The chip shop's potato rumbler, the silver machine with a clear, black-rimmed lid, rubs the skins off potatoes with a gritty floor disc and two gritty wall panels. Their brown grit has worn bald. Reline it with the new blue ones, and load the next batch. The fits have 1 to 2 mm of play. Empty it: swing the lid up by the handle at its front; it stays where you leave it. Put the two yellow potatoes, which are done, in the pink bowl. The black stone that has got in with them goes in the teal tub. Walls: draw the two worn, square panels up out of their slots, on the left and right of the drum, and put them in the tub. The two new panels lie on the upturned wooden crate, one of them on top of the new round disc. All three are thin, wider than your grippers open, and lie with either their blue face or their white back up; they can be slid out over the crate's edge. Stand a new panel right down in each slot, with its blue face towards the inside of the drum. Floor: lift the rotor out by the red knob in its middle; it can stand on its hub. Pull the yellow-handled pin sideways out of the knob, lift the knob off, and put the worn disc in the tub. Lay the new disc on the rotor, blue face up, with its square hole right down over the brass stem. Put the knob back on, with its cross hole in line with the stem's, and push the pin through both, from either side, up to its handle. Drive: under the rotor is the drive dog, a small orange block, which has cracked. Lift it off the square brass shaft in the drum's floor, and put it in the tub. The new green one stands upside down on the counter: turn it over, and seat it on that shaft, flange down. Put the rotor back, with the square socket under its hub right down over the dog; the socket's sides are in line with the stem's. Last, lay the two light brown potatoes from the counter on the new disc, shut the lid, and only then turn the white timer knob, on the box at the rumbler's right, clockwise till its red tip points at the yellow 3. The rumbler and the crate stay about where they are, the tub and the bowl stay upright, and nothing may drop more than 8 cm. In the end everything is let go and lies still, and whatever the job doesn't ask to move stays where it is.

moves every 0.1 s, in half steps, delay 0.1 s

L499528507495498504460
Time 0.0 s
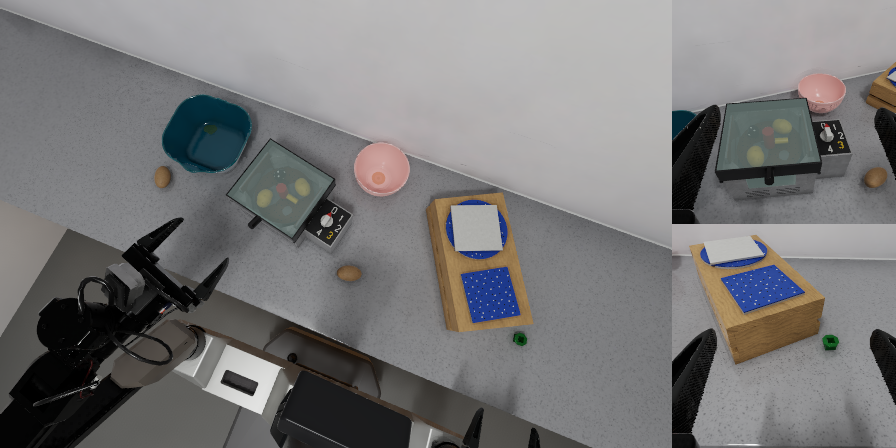C576 R583680201535511593594501465100 L452635278562511577578503437099

L500560515488498507460
L498580522484494509460
L496582526485492511466
L500580522485496511478
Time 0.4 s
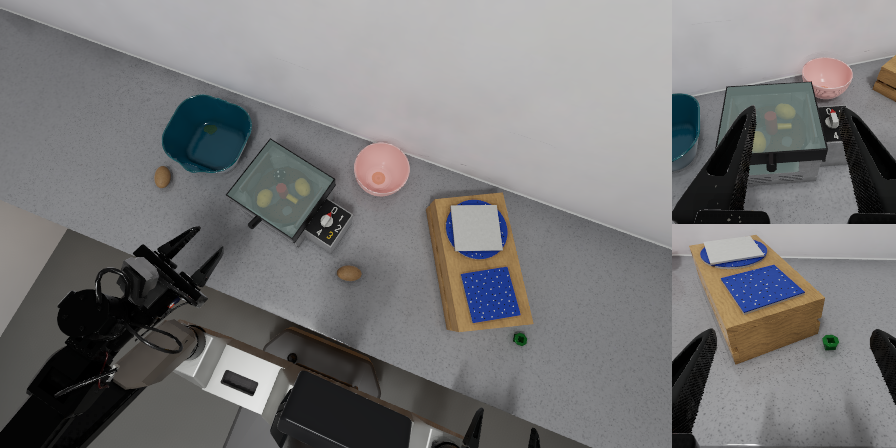C576 R583680201535511593594501465100 L452646281560519577579502438040

L498580522484496509491
L498582522483496511500
L498582520483494511500
L500580520483496511500
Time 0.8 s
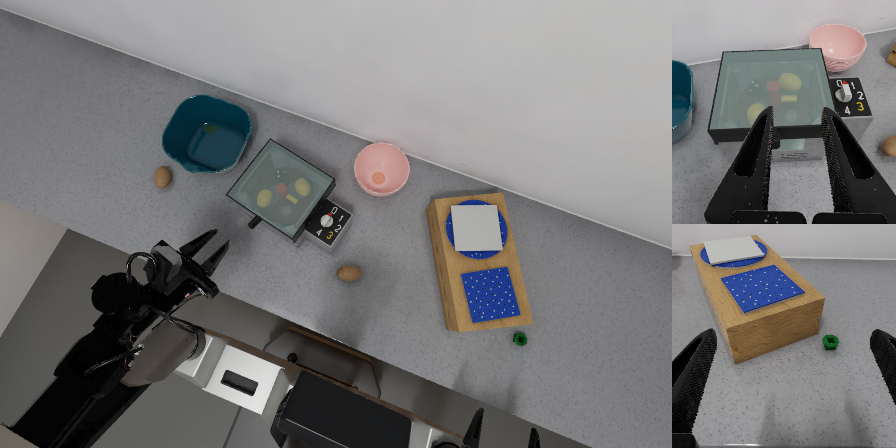C576 R583680201535511593594501465100 L451660285556529577581501441032

L501584519482498510500
L500582520482496510500
L499580518483496511500
L500568515487498510500
